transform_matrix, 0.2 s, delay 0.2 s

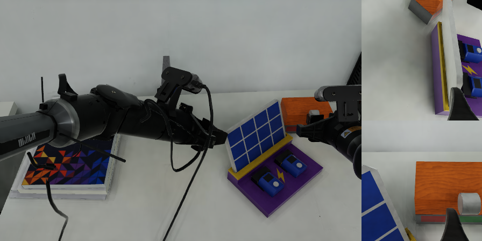R 443 -248 98, 87 0 -50, 0 -100 0, 40. L 373 -14 143, 28 -75 -60, -75 -56 35, 33. Camera 6 29 581, 67 3 -74, 0 -100 -4
right matrix: 0.500 0.000 0.866 0.443 0.003 -1.000 -0.002 -0.248 0.866 0.003 -0.500 0.098; gripper: 0.040
left matrix: 0.601 -0.747 0.285 0.373 -0.347 -0.565 -0.749 -0.014 0.720 0.351 -0.599 0.143; gripper: 0.033

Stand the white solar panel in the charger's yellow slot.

done
